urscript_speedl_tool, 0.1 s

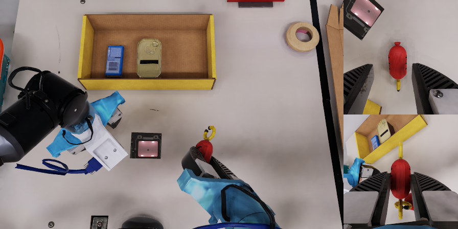R 47 487 60, -29 72 63, 77 57 -28, 27. L -159 634 138, 1 100 2, -76 2 -65, 50. Camera 834, -1 96 27, 100 1 0

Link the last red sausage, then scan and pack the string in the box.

speedl(in_tool([-0.004, -0.003, -0.001, -0.03, 0.01, 0.01]), a=5) # right
rq_move(255) # right
speedl(in_tool([0.000, 0.000, 0.000, 0.00, 0.00, 0.00]), a=5) # left
rq_move(123) # left
